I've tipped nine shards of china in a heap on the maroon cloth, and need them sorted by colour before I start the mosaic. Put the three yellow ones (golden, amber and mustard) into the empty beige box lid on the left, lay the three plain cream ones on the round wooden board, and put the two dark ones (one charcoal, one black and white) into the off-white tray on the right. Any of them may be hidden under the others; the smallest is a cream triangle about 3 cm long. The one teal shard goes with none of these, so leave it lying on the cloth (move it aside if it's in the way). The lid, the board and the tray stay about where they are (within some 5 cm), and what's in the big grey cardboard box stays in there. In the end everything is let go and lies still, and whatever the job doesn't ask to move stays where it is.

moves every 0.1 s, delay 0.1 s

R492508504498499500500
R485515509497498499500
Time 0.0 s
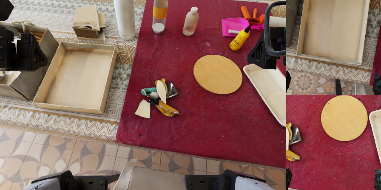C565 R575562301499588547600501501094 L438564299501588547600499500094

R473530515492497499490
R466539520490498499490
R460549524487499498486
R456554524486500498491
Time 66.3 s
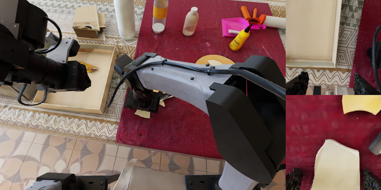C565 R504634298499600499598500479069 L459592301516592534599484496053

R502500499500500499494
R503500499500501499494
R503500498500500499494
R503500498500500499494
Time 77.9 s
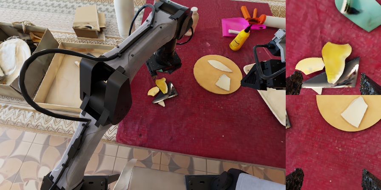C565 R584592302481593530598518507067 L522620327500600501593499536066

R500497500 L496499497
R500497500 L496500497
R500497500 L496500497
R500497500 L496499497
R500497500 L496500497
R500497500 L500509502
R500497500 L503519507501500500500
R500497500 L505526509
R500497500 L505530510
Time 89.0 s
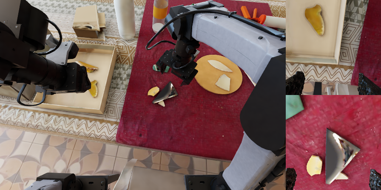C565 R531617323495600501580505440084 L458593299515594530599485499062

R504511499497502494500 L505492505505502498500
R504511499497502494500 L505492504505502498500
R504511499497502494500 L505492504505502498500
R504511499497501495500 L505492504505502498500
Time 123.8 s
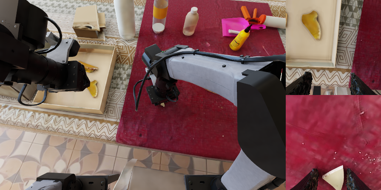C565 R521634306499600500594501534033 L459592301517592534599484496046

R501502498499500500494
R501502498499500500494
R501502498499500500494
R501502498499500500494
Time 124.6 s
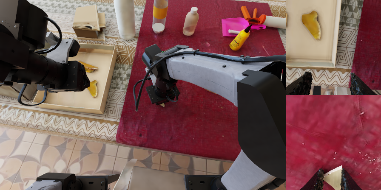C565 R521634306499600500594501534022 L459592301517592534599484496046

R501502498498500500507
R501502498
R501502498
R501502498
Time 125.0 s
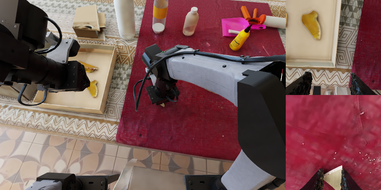C565 R521634306499600500594501534022 L459592301517592534599484496046

R501502498
R501502498
R501502498
R501502498
R502489496
R502476494497500499500
R505460499498500500500
R507443505499501501500
R520438517502502502500
R535438521503502502500
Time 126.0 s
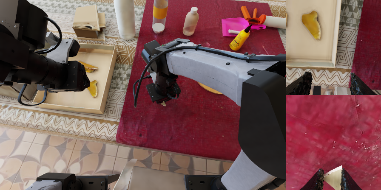C565 R522629306501600497594500533022 L459592301517592534599484496046

R557453526500502501500
R567463531498501500500
R570470538
R570478542499497501500
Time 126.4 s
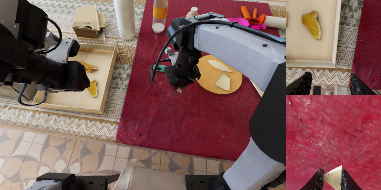C565 R539619317500600496597501525022 L459592301517592534599484496046

R568487542499495501500
R567489544500495501500
R555498545505495501500
R544506546509495500500
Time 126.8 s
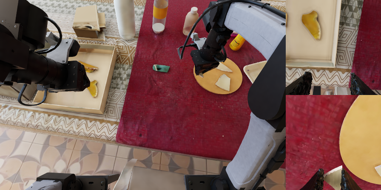C565 R562620333499600496598502521022 L459592301517592534599484496046

R526516528506494500500
R513520520506494500500
R506514513505495500500
R505509508505497500500
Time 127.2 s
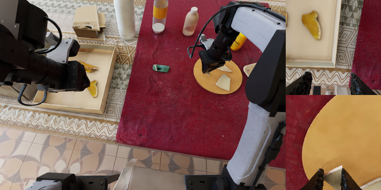C565 R570629339499600496597502523022 L459592301517592534599484496046

R502505508504497500500
R500503506503497500500
R500498507503497500500
R501496506503497500500
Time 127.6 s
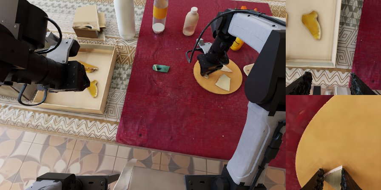C565 R570633338499600496597502524022 L459592301517592534599484496046

R501496506503497500500
R501495506503498500500
R501495506503498500500
R501495506503498500500
R501495506503498500500
R501495506503498500500
R501495506503498500500
R501496505503498500500
R501496505
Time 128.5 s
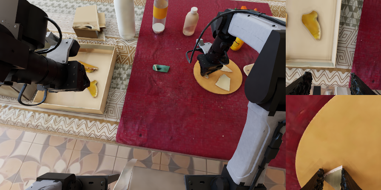C565 R570633338499600496597502526022 L459592301517592534599484496046

R501496504
R501496504
R501496504
R500496504
R501496504
R501496504
R501496504
R501496504
R501496504
R500496504
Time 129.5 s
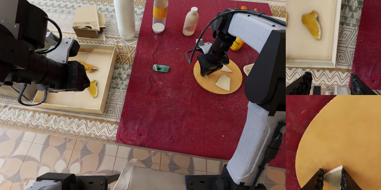C565 R570633338499600496596502527022 L459592301517592534599484496046

R500496504
R501496504
R500496504
R500496504
R500496502501500500516
R500496500500500500516
R500472498501500500510
R500449495
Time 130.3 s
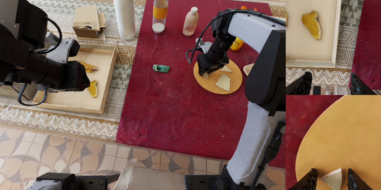C565 R570633339499600497596502527037 L459592301517592534599484496046

R500427489501501500500
R500411482
R499416462
R498424446498501500500
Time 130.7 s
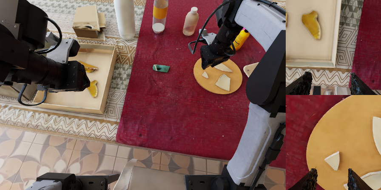C565 R570620340499600499596502527037 L459592301517592534599484496046

R498440447
R499456455498501500500
R500481476
R501499490
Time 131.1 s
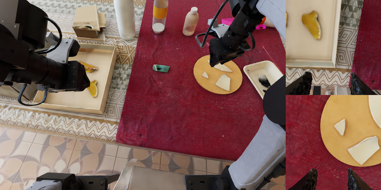C565 R570605330499600500596501527037 L459592301517592534599484496046

R501499495
R501497496
R501496497
R502496497
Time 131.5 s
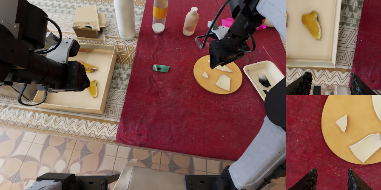C565 R570606329499600499596502527037 L459592301517592534599484496046

R502496497
R502496497
R501496497
R501496497
R501496497
R501496497
R501496497
R501496497
R500496497
R500496497
R500496497
R500496497
R500496497
R500496497
R500496498
R500496499
R500496500
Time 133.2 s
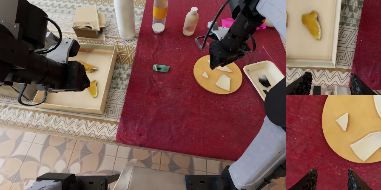C565 R569606328498600498596502527037 L459592301517592534599484496046

R500496500
R500496500
R500496500
R500496500
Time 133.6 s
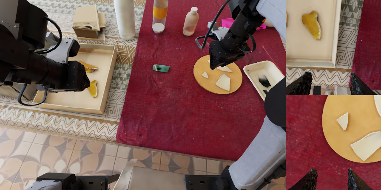C565 R569606328498600498596502527037 L459592301517592534599484496046

R501496500
R501496500
R501497501
R500497501
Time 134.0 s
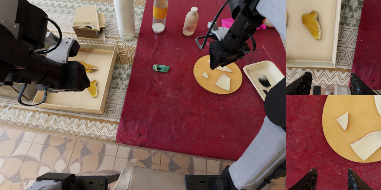C565 R569606328498600498596502527037 L459592301517592534599484496046

R500497501
R500497501
R500496501
R501497501
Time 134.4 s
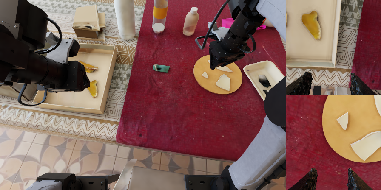C565 R569606328498600498596502527037 L459592301517592534599484496046

R501497501
R500496501
done
